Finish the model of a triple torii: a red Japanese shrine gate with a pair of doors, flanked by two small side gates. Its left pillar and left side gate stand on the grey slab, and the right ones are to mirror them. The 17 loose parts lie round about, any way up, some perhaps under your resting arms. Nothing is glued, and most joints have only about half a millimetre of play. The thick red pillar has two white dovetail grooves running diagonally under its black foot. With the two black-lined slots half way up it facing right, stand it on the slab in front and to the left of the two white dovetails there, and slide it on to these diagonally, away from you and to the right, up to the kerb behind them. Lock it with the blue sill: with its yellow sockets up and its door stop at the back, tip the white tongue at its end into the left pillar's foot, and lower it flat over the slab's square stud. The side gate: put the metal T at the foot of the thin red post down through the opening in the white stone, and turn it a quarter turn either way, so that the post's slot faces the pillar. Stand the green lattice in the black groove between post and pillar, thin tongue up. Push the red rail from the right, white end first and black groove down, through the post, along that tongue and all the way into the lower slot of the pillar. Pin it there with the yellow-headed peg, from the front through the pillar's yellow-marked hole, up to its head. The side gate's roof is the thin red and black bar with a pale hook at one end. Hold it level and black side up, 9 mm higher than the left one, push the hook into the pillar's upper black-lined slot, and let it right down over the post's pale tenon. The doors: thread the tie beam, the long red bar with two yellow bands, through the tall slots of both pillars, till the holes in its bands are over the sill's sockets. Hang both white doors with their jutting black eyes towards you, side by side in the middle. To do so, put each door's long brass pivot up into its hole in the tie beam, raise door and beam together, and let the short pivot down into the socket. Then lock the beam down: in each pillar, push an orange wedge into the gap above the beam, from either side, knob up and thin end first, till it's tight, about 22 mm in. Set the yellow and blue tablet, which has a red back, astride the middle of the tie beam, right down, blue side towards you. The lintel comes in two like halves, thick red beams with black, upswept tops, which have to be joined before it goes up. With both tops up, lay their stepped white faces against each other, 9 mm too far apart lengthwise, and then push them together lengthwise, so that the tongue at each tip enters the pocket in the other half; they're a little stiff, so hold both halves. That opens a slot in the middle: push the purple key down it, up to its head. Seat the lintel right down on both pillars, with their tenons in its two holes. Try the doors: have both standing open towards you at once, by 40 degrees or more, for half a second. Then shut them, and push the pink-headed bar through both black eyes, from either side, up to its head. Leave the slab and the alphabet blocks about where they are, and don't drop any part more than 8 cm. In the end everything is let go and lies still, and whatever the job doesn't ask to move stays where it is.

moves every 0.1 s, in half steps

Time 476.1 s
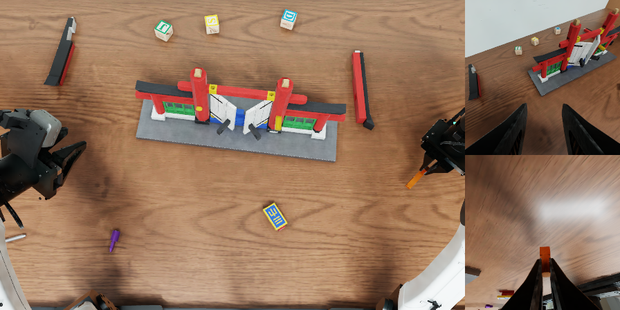C571 R598709314480596480567498426010 L437669315551551569581499441041

R426396540506536499490
R407404542504548500490
R402408540503554501490
R400412541501560502490
